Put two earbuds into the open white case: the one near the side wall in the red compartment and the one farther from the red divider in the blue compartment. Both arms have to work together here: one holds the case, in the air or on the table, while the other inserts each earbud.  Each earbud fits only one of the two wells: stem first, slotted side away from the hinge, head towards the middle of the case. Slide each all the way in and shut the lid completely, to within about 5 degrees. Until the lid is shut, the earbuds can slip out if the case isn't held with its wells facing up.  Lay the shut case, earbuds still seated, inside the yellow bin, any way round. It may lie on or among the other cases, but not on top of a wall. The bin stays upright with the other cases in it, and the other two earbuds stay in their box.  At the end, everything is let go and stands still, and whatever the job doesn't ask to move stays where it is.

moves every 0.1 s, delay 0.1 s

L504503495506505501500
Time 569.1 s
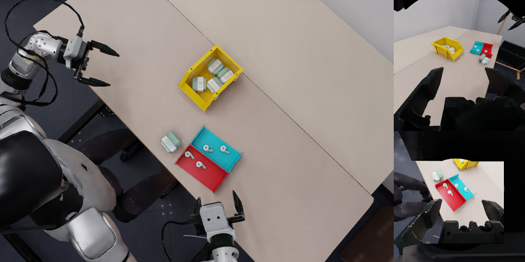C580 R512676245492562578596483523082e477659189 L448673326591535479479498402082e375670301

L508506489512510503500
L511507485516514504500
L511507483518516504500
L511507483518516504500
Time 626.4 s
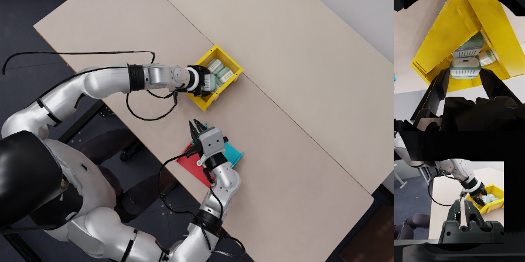C580 R495672292451524584587513547008e496650213 L511702324560578519496480598057e445647305

L503496500
L503496500
L502497500
L502497500
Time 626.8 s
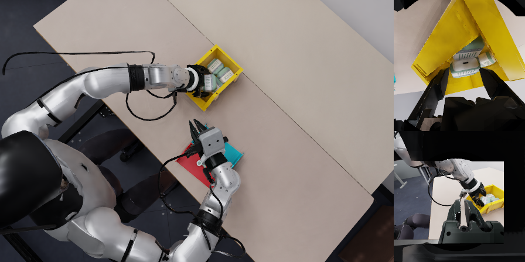C580 R495672292451524584587513547008e496650213 L511702324559578519496480598058e445647305

L502498500
L501498500
L501498500
hold
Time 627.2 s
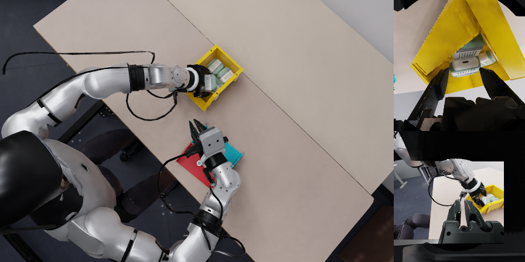C580 R495672292451524584587513547008e496650213 L512702324560578519496480598058e445647305

hold
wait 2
L499490499
L498480499
L496473497
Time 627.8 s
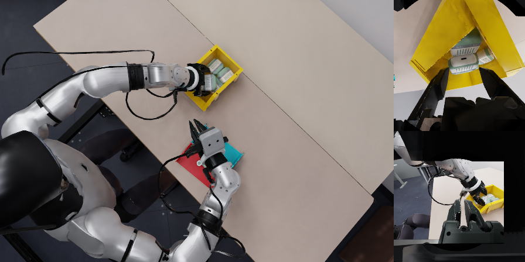C580 R495672292451524584587513547008e496650213 L512699325560577520496478598058e444646306

L495474494
L492470492
L490465492
L487461490
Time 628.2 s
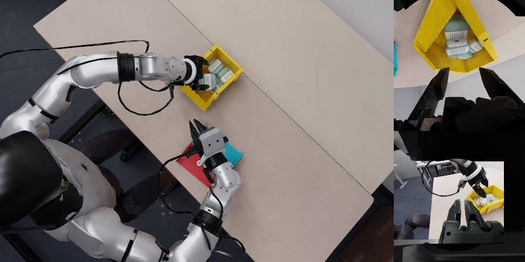C580 R495672292451524584587513547008e496650213 L510687325561577521495477597058e441637309

L486461489
L490477490
L495494492
L499503495
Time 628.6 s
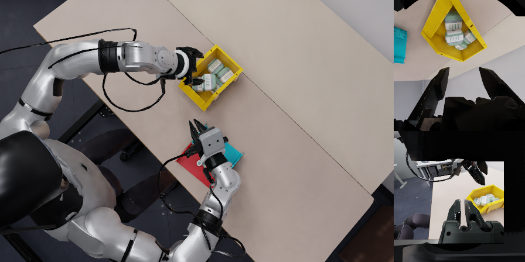C580 R495672292451524584587513547008e496650213 L506675323560577521496477597058e437629311

L500501497
L500502498
L500501498
L500501498
hold
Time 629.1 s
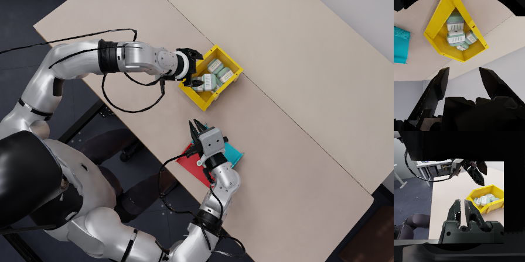C580 R495672292451524584587513547008e496650213 L506675323560577520496478597058e437629311

hold
hold
hold
hold
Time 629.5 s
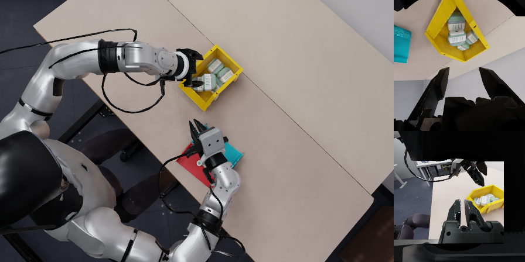C580 R495672292452524584587513547008e496650213 L506675322560578519496478598058e437629311

hold
hold
hold
hold
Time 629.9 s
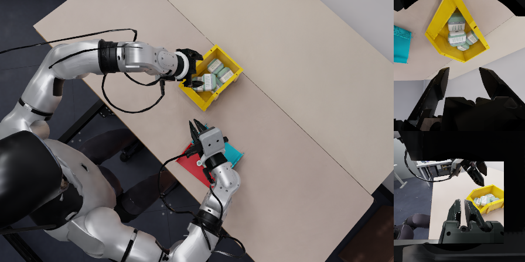C580 R495672292452524584587513547008e496650213 L506675322560578519496479598058e437629311

hold
hold
hold
hold
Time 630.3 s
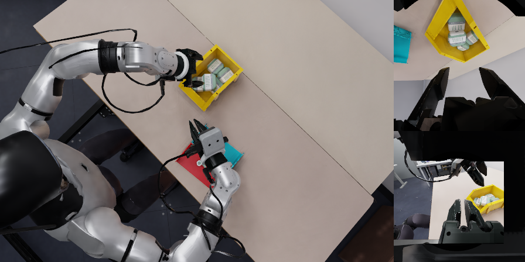C580 R495672292452524584587513547008e496650213 L506675322560578519496479598058e437629311

done
